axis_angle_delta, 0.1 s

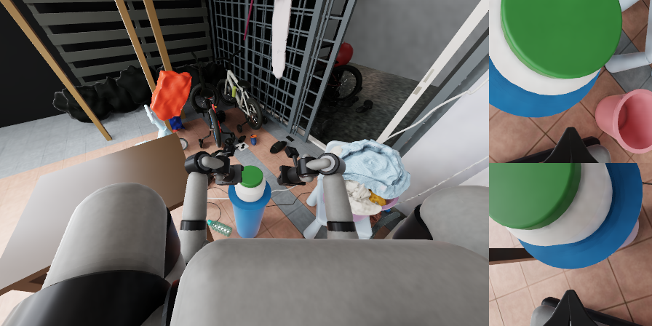R 470 -79 719, 40 41 -82, 19 -91 -36, 0. L 471 83 722, 41 -40 -82, -18 -91 36, 0. Base. Camera 62 59 1246, 69 0 -73, 1 -100 0

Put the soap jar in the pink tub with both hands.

right position: 0.0 0.0 0.0; rotation: 0.35 -0.93 -0.06 0.1
left position: 0.0 0.0 0.0
base: 1.0 0.1 0.2
